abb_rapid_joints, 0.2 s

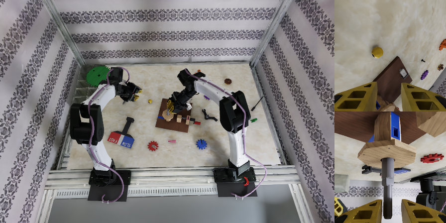R joints 29 121 98 -60 -45 101, 318 6 119, -26 67 -70, -93 -36 1, 18. L joints -4 104 75 -32 29 -60, 422 175 119, 37 -52 -77, 58 -52 63, 23. Camera -177 22 957, 50 0 -87, -2 -100 -1
T_ROB_R: MoveAbsJ [29.4,120.7,97.8,-59.8,-44.8,100.7], vmax, fine, tool0;
T_ROB_R: g_MoveTo 18.0;
T_ROB_L: MoveAbsJ [-4.0,104.1,75.1,-31.8,29.1,-59.8], vmax, fine, tool0;
T_ROB_L: g_MoveTo 22.7;

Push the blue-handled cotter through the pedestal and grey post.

T_ROB_R: MoveAbsJ [26.7,119.8,102.8,-66.7,-45.5,97.3], vmax, fine, tool0;
T_ROB_R: g_MoveTo 17.0;
T_ROB_L: g_MoveTo 22.8;
